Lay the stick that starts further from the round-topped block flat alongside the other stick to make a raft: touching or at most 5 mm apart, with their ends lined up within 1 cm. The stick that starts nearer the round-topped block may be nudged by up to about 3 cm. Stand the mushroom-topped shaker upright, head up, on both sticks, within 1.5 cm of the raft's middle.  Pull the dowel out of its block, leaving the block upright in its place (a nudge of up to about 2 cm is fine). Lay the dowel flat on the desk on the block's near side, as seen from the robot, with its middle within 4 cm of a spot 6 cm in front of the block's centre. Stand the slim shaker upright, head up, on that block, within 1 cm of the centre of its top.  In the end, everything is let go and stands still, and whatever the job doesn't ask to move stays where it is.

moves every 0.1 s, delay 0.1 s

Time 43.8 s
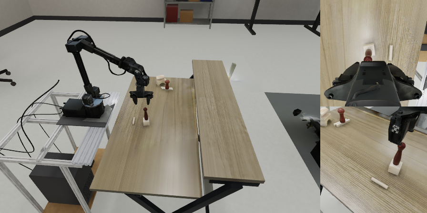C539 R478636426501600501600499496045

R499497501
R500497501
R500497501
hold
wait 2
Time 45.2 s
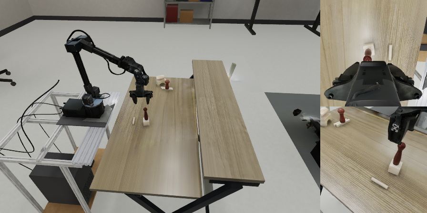C539 R478635426501600501600499496045

hold
hold
hold
hold
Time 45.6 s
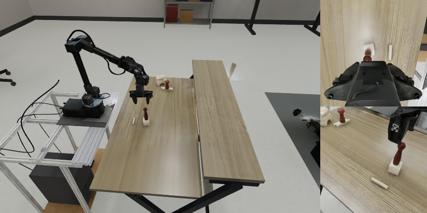C539 R478635426501600501600499496045

done
